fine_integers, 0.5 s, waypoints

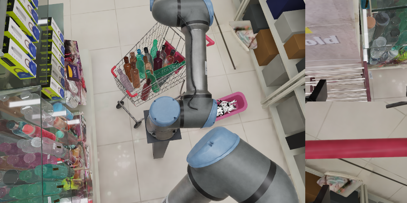R -311 -1085 -176, -32 -20 -93, 54 -84 0, 87. L 371 303 436, 48 0 -88, -3 -100 -2, 88. Camera 78 -1 1015, -5 -35 -94, -99 13 0
-31103,-108539,-17585,28607,8418,-5639,8743,37063,30275,43615,-30338,546,-7797,8759

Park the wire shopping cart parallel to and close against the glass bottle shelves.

-30581,-109775,-18728,28615,8411,-5694,8754,37063,30276,43616,-30338,546,-7798,8760
